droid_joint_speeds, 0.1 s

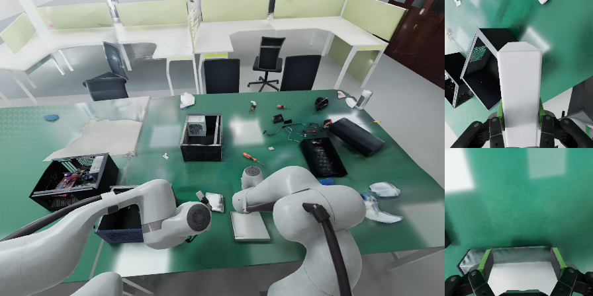R joints -3 14 14 -142 -8 153 23, 462 -218 46, -2 -1 -100, -9 -100 1, 88. L joints -79 -38 23 -149 45 98 -26, 306 123 315, 38 37 -85, -64 -55 -53, 46. Camera -45 -58 1095, 69 -3 -73, -7 -100 -2

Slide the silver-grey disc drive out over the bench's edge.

[0.02, 0.12, -0.03, 0.02, -0.07, 0.09, 0.05, 0.00, 0.18, -0.10, 0.28, 0.10, -0.11, 0.00, 0.07, 0.92]
